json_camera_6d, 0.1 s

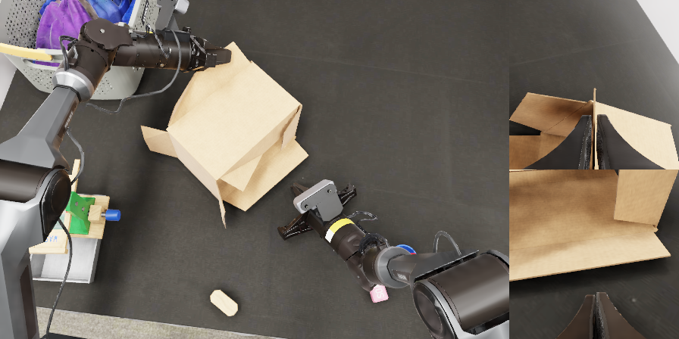R 83 42 873, -46 -49 74, 85 -49 21, 0. L -56 -206 807, 82 -8 57, 56 35 -75, 3. Camera 854, 0 -36 -93
{"right": {"position": [0.083, 0.042, 0.873], "rotation": [-0.259, -0.725, -0.638, 0.847, -0.488, 0.210], "gripper": 0.000}, "left": {"position": [-0.056, -0.206, 0.807], "rotation": [0.141, -0.933, -0.330, 0.558, 0.351, -0.752], "gripper": 0.003}}

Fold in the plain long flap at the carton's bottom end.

{"right": {"position": [0.079, 0.036, 0.865], "rotation": [-0.220, -0.684, -0.696, 0.851, -0.483, 0.205], "gripper": 0.001}, "left": {"position": [-0.056, -0.206, 0.807], "rotation": [0.142, -0.933, -0.331, 0.557, 0.352, -0.752], "gripper": 0.000}}
